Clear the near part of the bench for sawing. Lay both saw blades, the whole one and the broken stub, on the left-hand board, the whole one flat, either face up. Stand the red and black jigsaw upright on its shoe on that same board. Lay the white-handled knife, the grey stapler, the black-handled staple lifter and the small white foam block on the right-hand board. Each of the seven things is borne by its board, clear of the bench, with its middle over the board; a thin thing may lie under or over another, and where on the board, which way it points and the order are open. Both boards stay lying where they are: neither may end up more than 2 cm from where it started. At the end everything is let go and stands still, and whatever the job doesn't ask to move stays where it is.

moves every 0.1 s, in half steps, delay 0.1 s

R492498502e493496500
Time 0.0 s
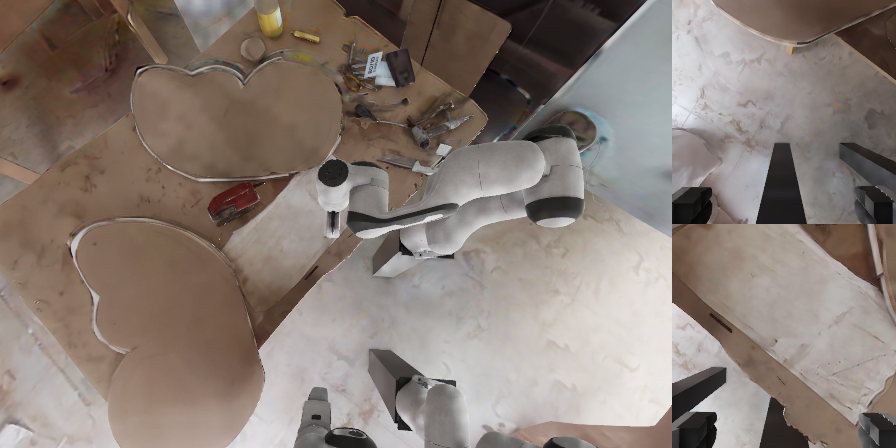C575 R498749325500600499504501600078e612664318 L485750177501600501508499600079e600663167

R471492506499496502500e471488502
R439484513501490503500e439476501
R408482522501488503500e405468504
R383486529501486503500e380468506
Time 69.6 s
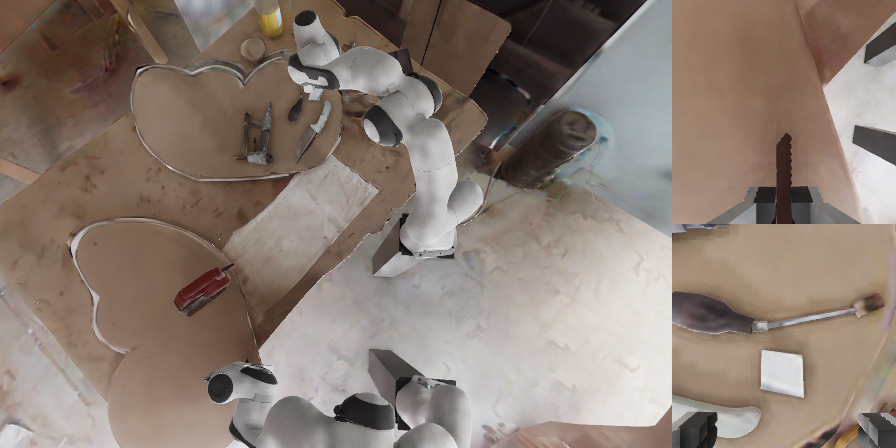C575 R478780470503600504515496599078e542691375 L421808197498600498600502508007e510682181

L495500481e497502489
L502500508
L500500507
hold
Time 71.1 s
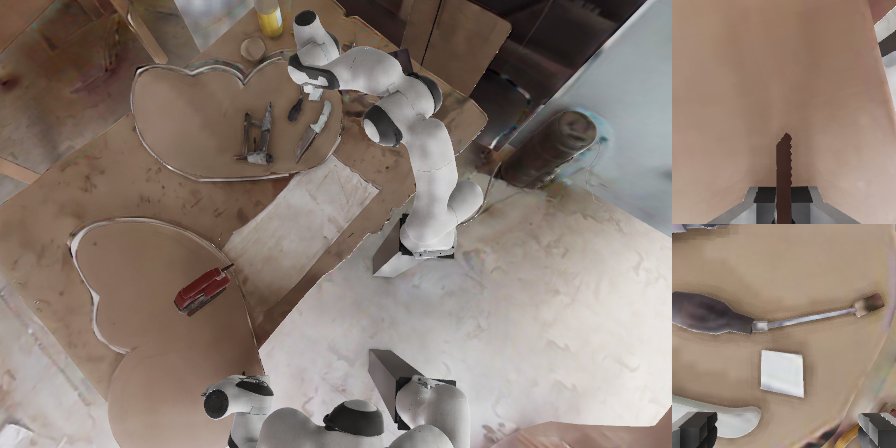C575 R478780470503600504515496599078e542691375 L418813190499600498599502513008e506686177

L500500500499500502511
hold
L501488498
L501478498
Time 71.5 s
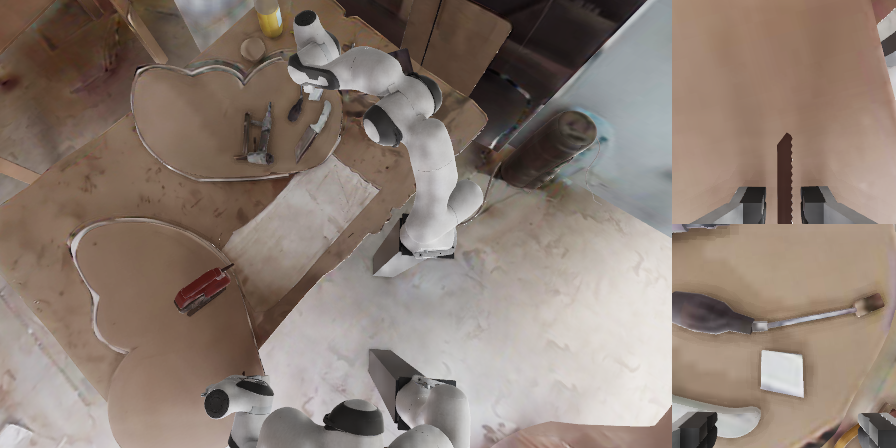C575 R478780470503600504515496599078e542691375 L418813190498600498599502513019e507685178

L512462512
L520456526
L516474521
L506494506
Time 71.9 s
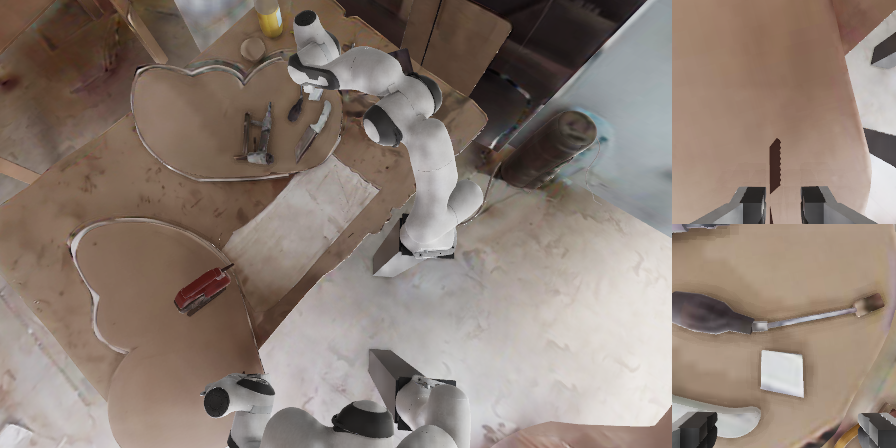C575 R478780470503600504515496599078e542691375 L420806193498600498599503513019e510681178

L500506493
hold
hold
hold
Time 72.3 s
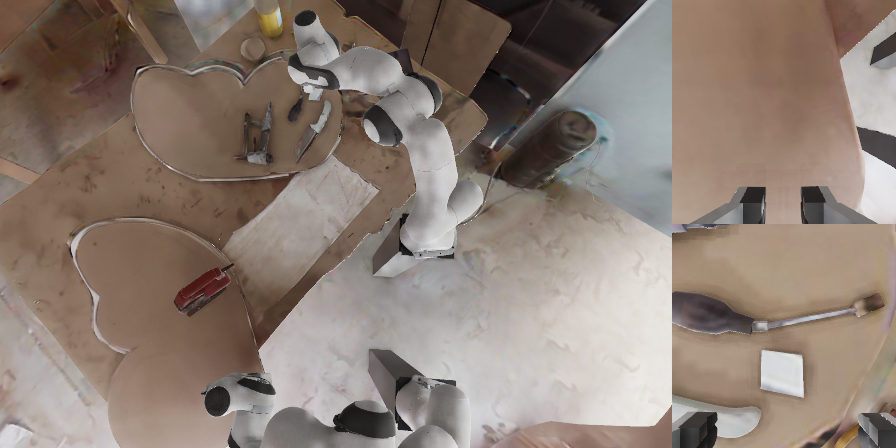C575 R478780470503600504515496599078e542691375 L420806193498600498599503513019e511681178

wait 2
L501500514501502498500e500502504
L505504554501510498500e499504521
L513508612500520500500e501508545
L528512665500528500500e504514568
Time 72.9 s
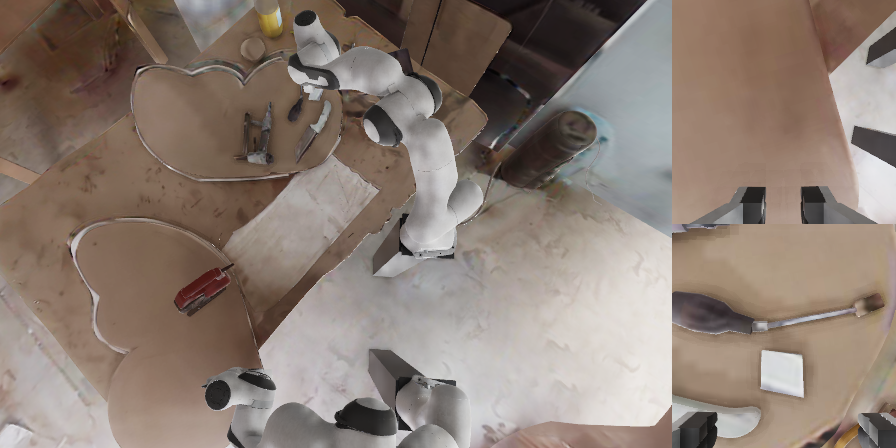C575 R478780470503600504515496599078e542691375 L421806200498600498600502507019e511681181

L547514700501534498500e510516582
L570516720501538498500e520520593
L599518735501542498500e532522600
L629520738501546498500e544522603
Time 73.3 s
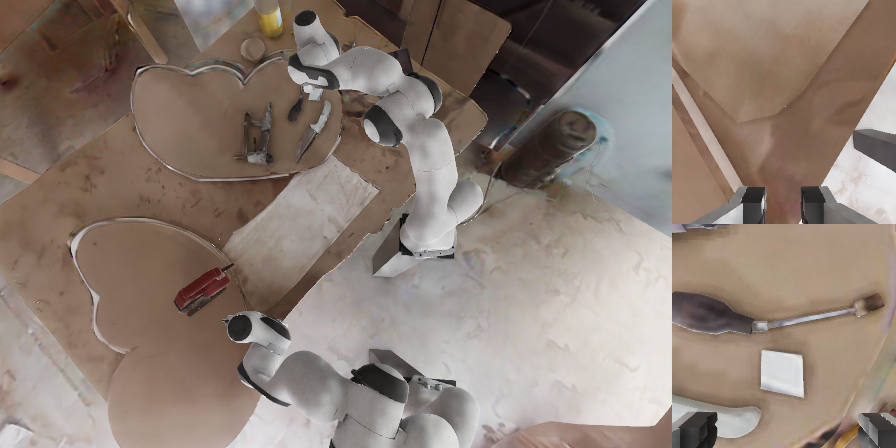C575 R478780470503600504515496599078e542691375 L435809245499600499598501478019e515684199

L655520729501546498500e557522601
L675520712501544498500e565524594
L686520684500542500500e573522585
L686518654498540499500e574520571
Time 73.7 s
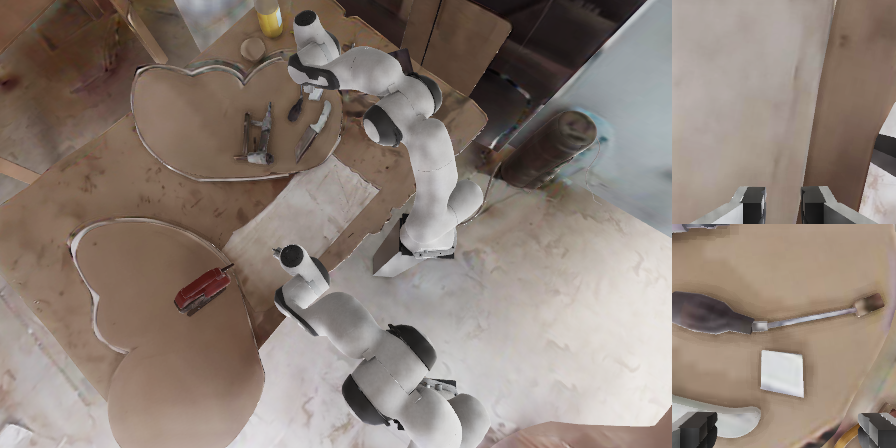C575 R478780470503600504515496599078e542691375 L472813293500600500583500445019e527689219

L675514621498536499500e570518558
L648512592500528500500e562516544
L609510560501520498500e547512530
L559508530501510498500e528508516
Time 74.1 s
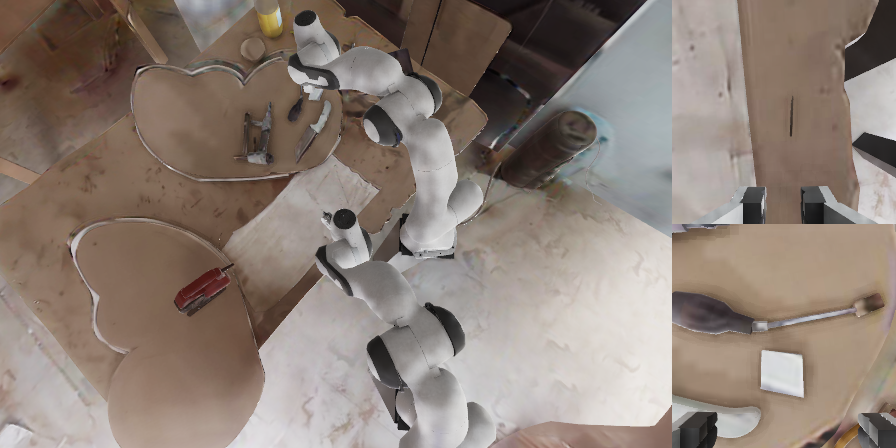C575 R478780470503600504515496599078e542691375 L508815317501600500567499425019e541692231

L514504508e508504507
L494502499
L496502500
hold
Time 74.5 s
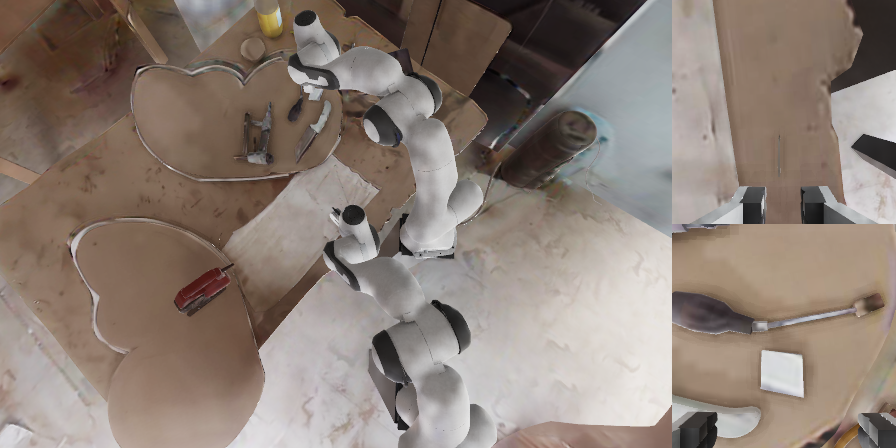C575 R478780470503600504515496599078e542691375 L513816319501600500564499424019e544693232

hold
hold
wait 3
L502504504500500500493
L503508506500500500493
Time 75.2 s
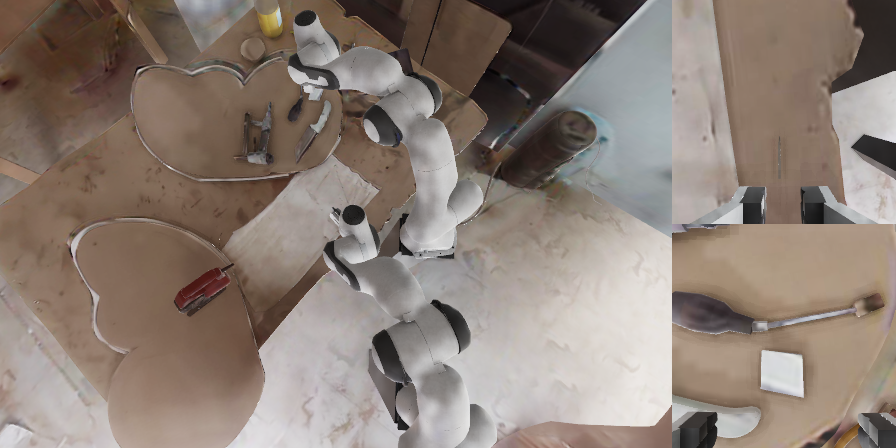C575 R478780470503600504515496599078e542691375 L513816320501600500565499424016e544693233

L507512509
L505512508499500502505
L505510508
L503506506
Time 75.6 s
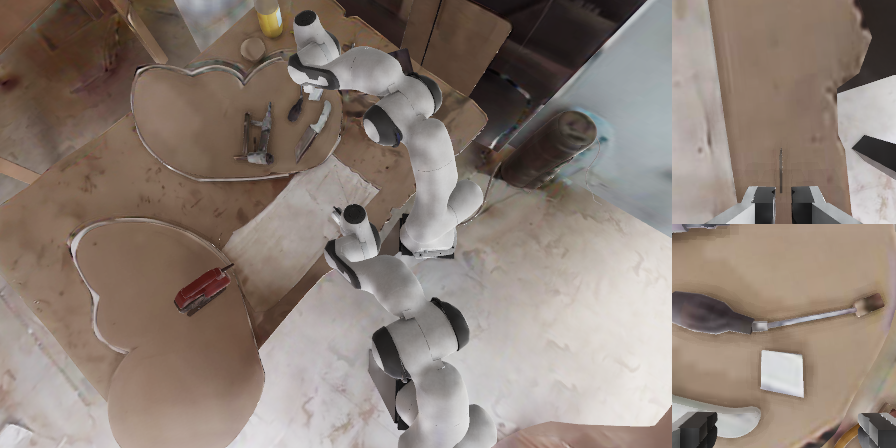C575 R478780470503600504515496599078e542691375 L514819321501600500564499423009e545695234

L501508503
L500510500
L500514500
L501514503
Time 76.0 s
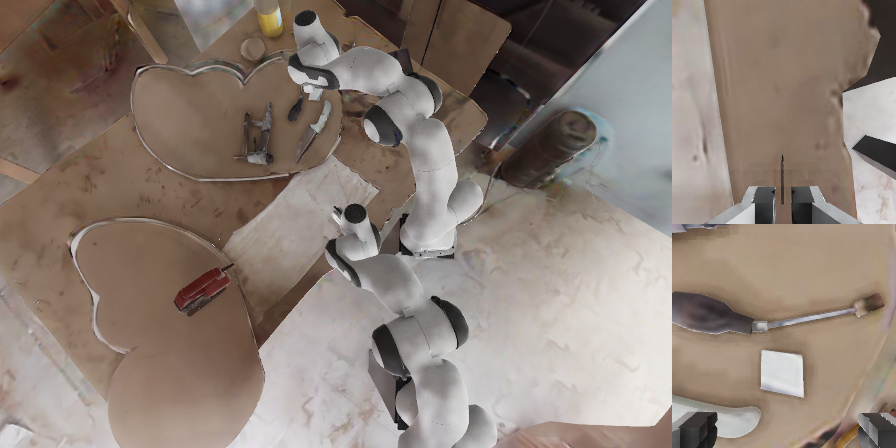C575 R478780470503600504515496599078e542691375 L514821322501600500564499423009e545697235

L501514503
L501508503
L500508500
L500508500
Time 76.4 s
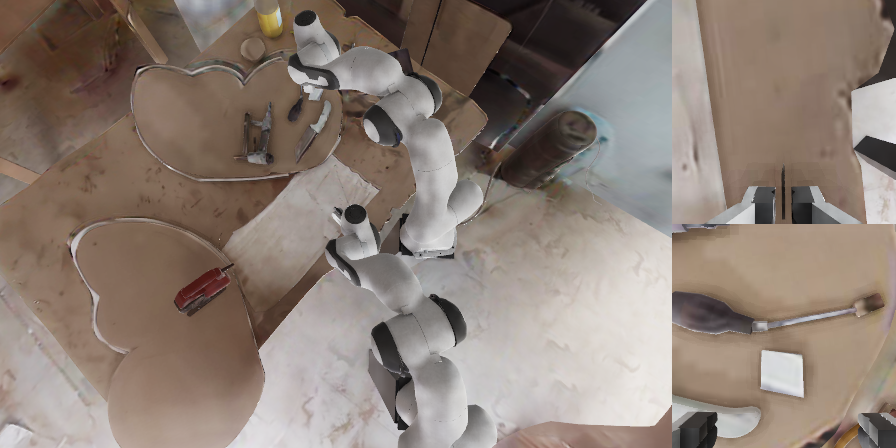C575 R478780470503600504515496599078e542691375 L514823322501600500564499423009e544698236

L500510500
L500506500
L500504500
L500504500
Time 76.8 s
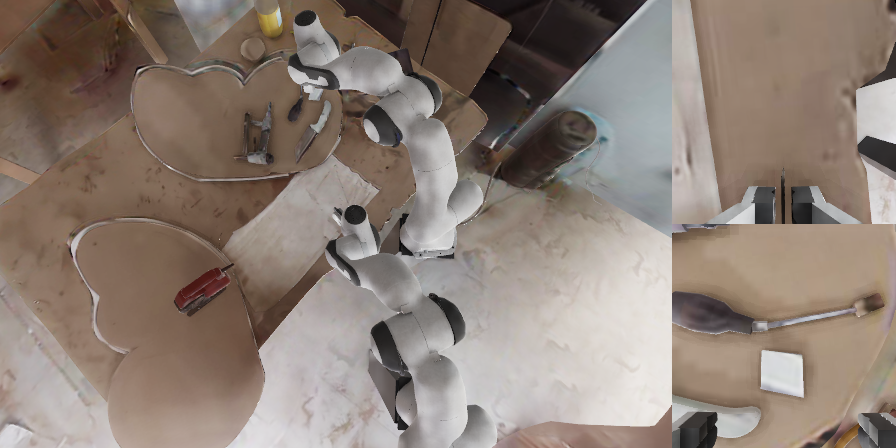C575 R478780470503600504515496599078e542691375 L514825322501600500564499423009e544699236

L500506500
L500500500
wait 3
L500502500
hold
L500504500
L500504500
L500504500500500500496
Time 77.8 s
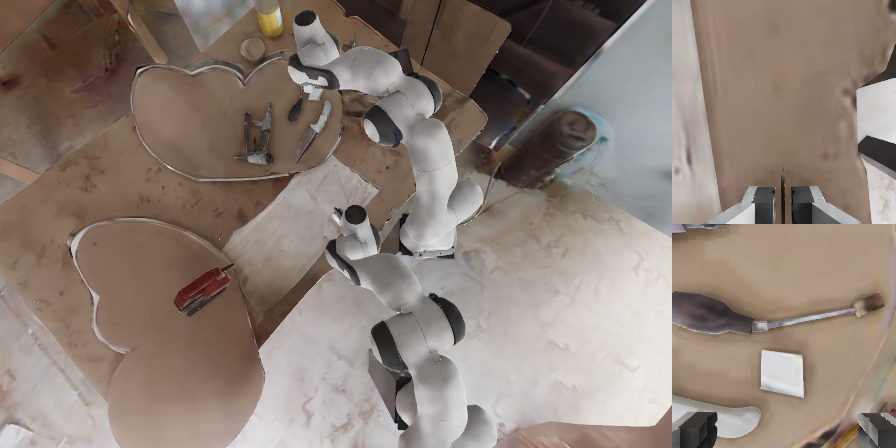C575 R478780470503600504515496599078e542691375 L514825322501600500564499423009e544699237

L500506500
L501506498
L501506498500500500505
L501506498500500500496
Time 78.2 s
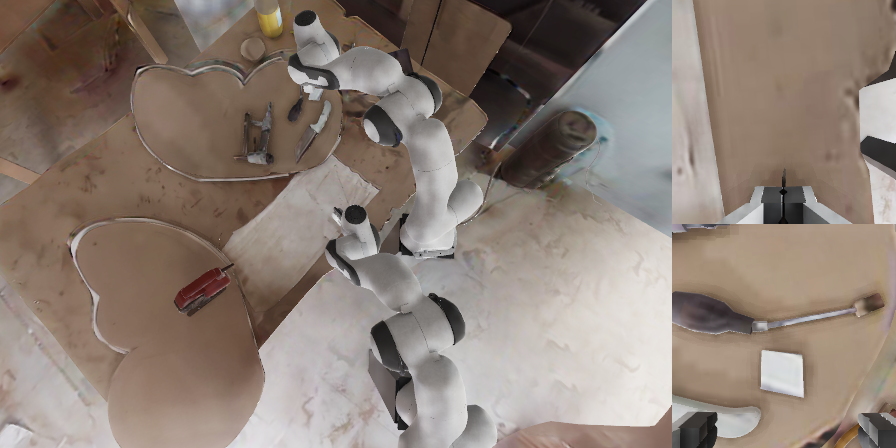C575 R478780470503600504515496599078e542691375 L514825322500600500564500423001e544699237

L501506498
L501506498
L501506498
L501506498
L501480498
L501456498
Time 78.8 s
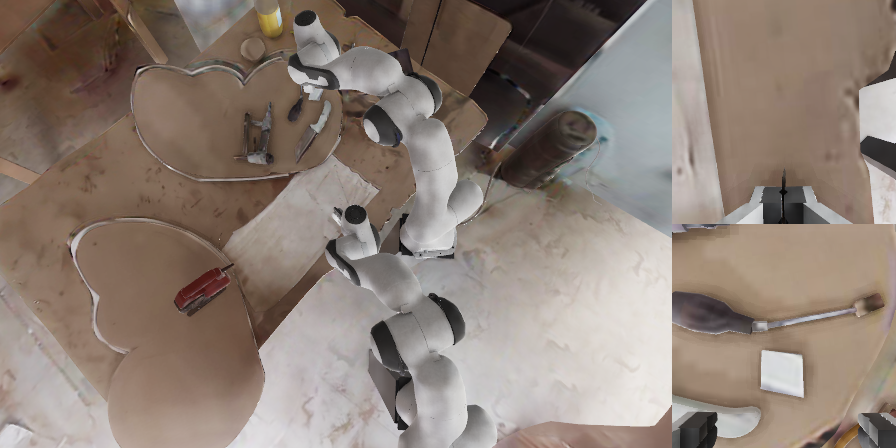C575 R478780470503600504515496599078e542691375 L514824322500600500564500423001e544698236

L494414487
L485392477
L489434480
L498486492
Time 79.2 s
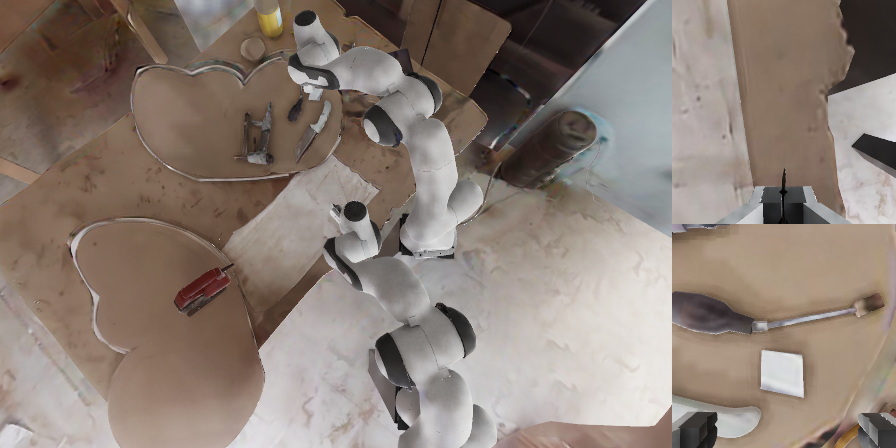C575 R478780470503600504515496599078e542691375 L512808320500600500565500424001e546690231

L506518501
L501504503
L498488499
L499492497
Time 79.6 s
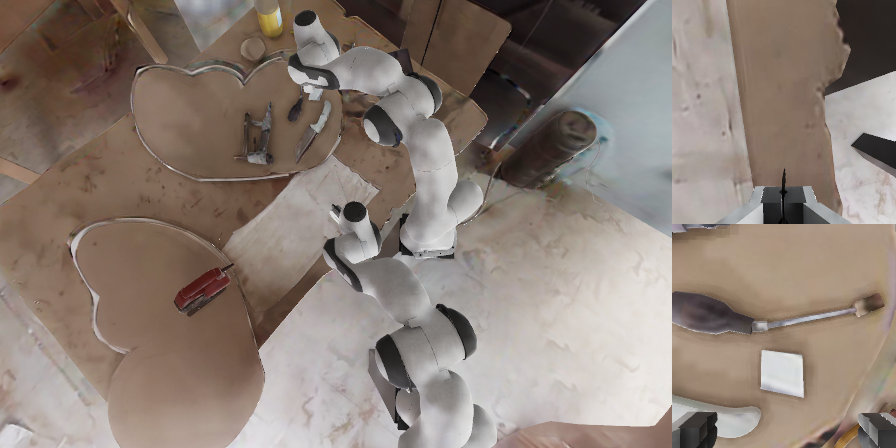C575 R478780470503600504515496599078e542691375 L512808320500600500564500424001e546689230

hold
hold
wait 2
L485500494501498498499e492500498
L444500476500492500499e476500490
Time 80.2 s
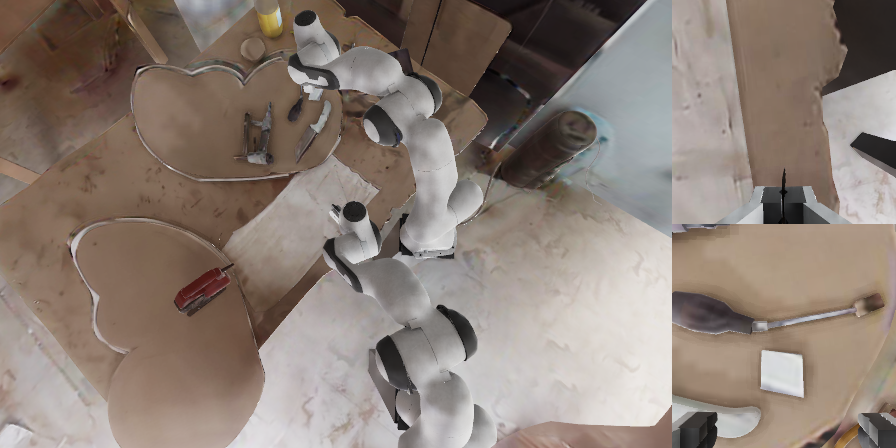C575 R478780470503600504515496599078e542691375 L512808320500600500565500424001e545689229

L389502448500484500499e454500480
L340500417500478500499e434498466
L314500386500474500499e423496453
L302500355499470502499e419496441
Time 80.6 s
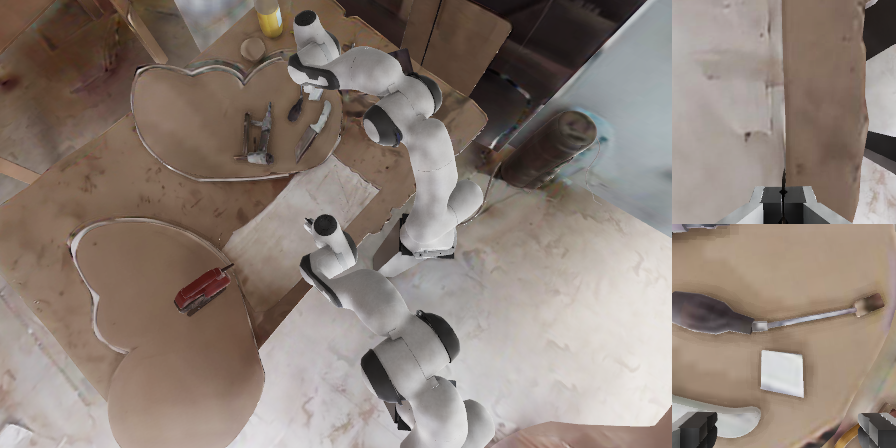C575 R478780470503600504515496599078e542691375 L485808306500600500575500434001e535688224

L300500327499468502499e419494429
L310500302499466502499e422494419
L329498286499466502499e432494411
L357498279499468502499e443494408
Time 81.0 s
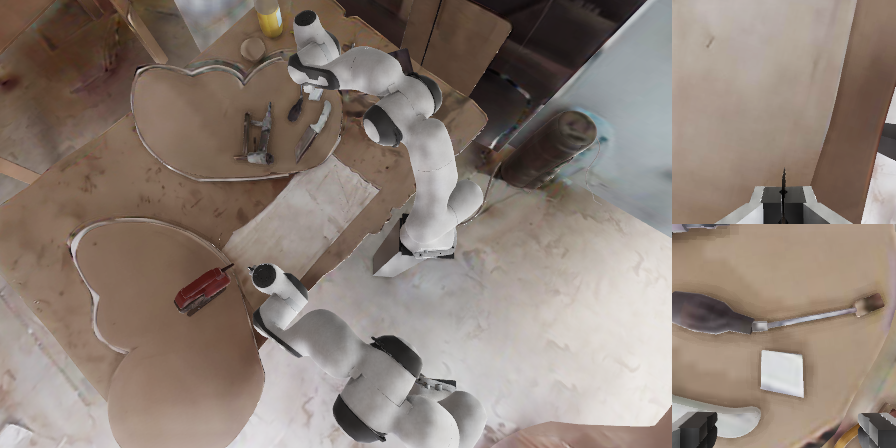C575 R478780470503600504515496599078e542691375 L443809266499600499590500456001e518688208

L388498285499470502499e455494411
L417500302500472500499e467494418
L444500335500478500499e478496431
L464498379500484500499e487496448
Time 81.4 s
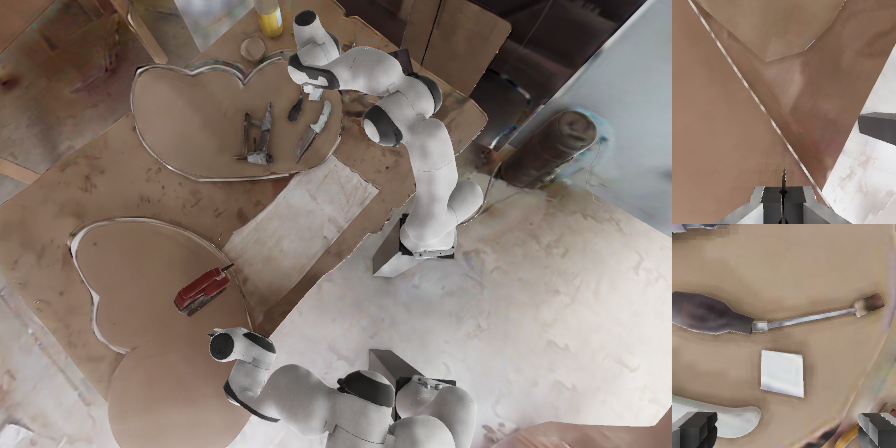C575 R478780470503600504515496599078e542691375 L419809221499600498597501477001e508687191

L483498434502492501499e494496471
L498498483e501498491
L504500505
L502498504
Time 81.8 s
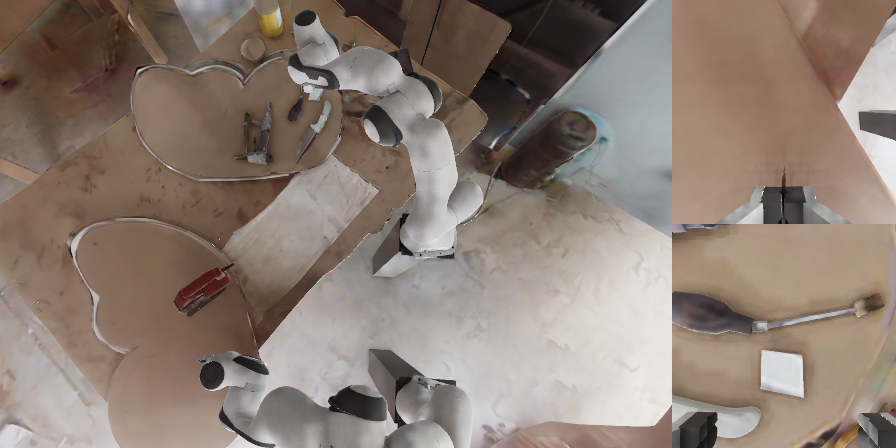C575 R478780470503600504515496599078e542691375 L415809208499600498598501482001e507687184

hold
hold
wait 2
L496512495
L493526489
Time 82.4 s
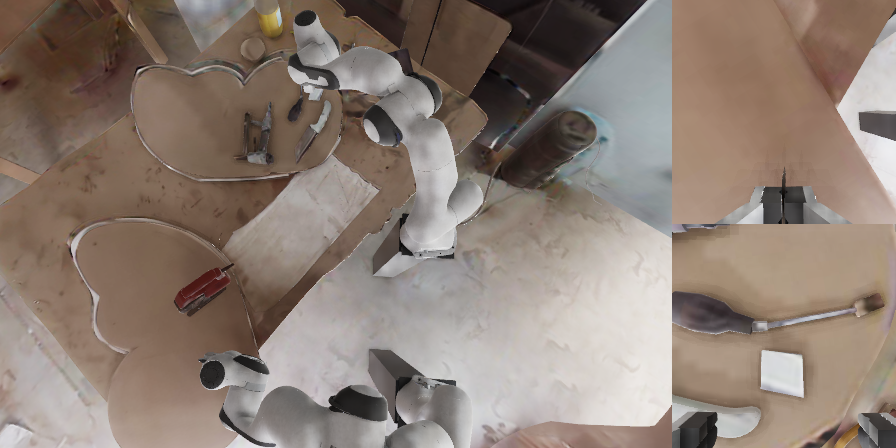C575 R478780470503600504515496599078e542691375 L415809208499600498598501483001e506687184

L491528492
L494518499
L499506502
L499504502
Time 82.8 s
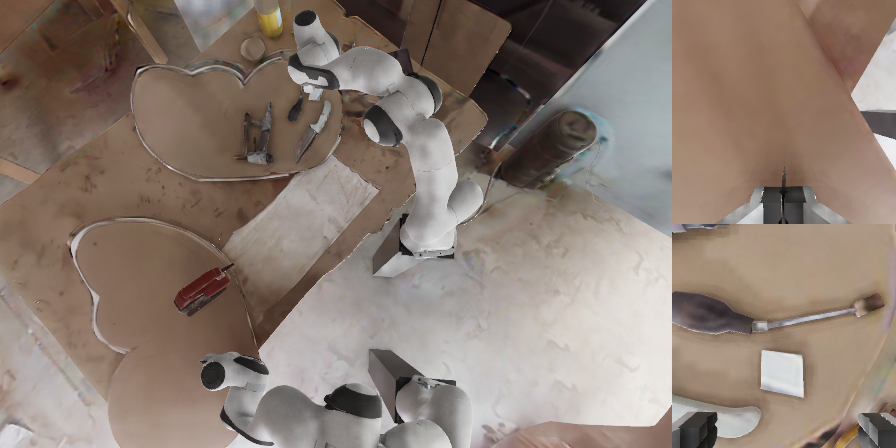C575 R478780470503600504515496599078e542691375 L415813207499600498598501483001e505689185

L500504500500500500514
L497504501500500500512
L497502501499500502511
L497500501
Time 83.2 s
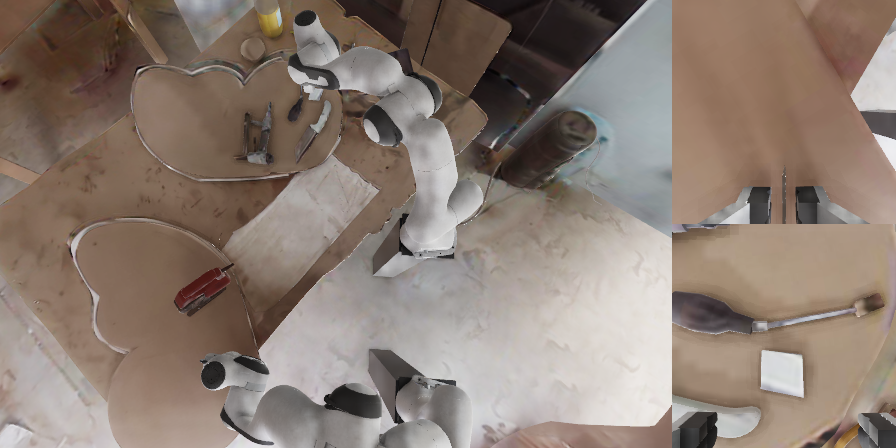C575 R478780470503600504515496599078e542691375 L415813207499600498598501483013e505689185

L500490500
L500478500
L501446498498500499540
L501424498498500499540
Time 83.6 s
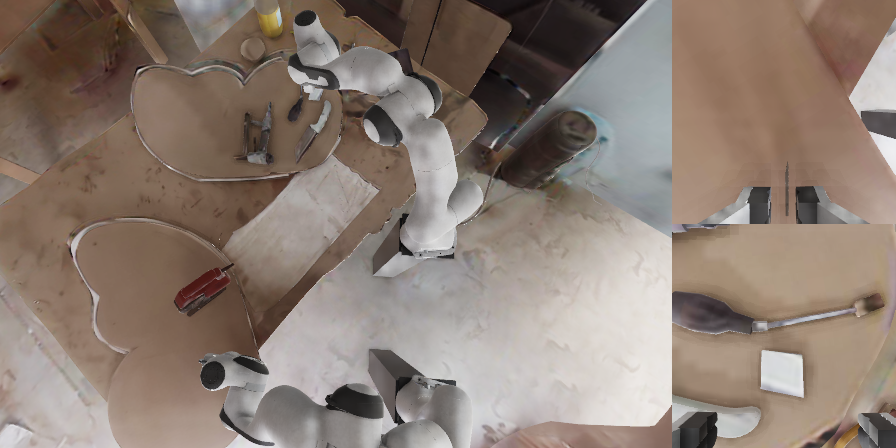C575 R478780470503600504515496599078e542691375 L414810207498600498598502483020e506688184

L503414499500500500540
L503422499500500500530
L503462499501500498518
L502492501501500498506
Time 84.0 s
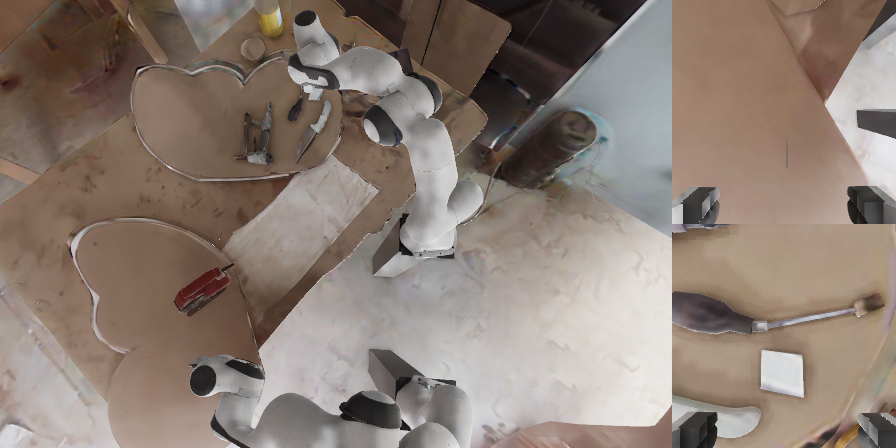C575 R478780470503600504515496599078e542691375 L414794206498600498599501483074e512680183

L499510502
L497504501
hold
hold
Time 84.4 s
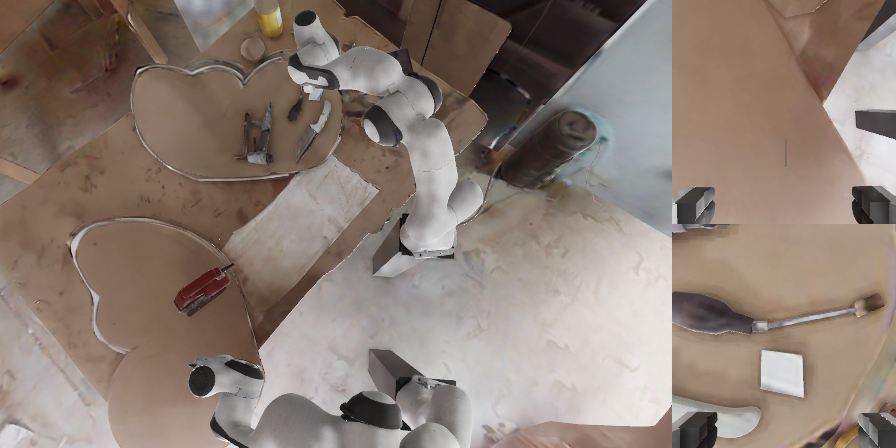C575 R478780470503600504515496599078e542691375 L414794207499600498599501483076e513680183

hold
hold
hold
hold
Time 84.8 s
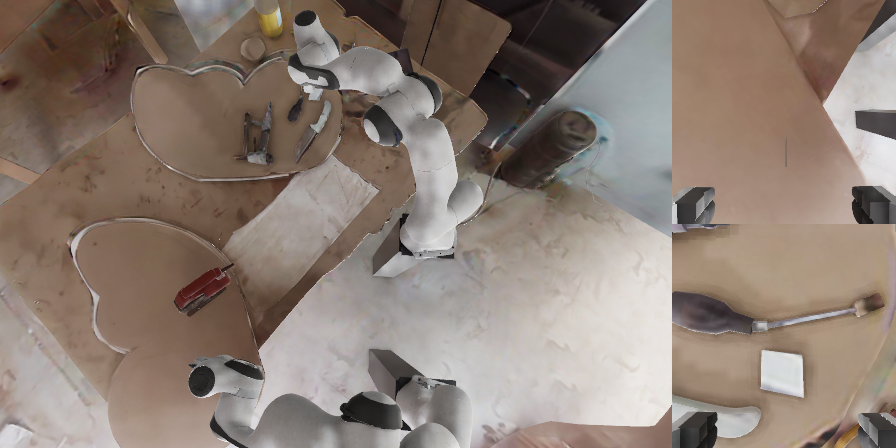C575 R478780470503600504515496599078e542691375 L414794207499600498599501483076e513680183

hold
hold
hold
hold
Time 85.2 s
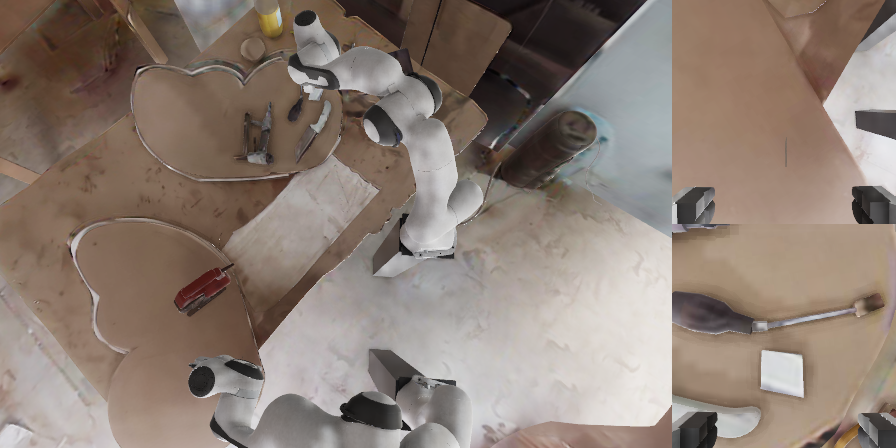C575 R478780470503600504515496599078e542691375 L414794207499600498599501483076e513680183

hold
hold
hold
hold
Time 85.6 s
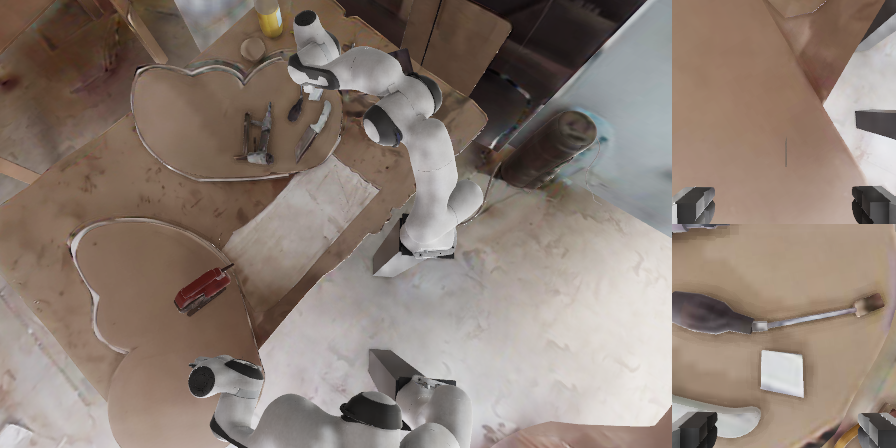C575 R478780470503600504515496599078e542691375 L414794207499600498599501483076e513680183

done
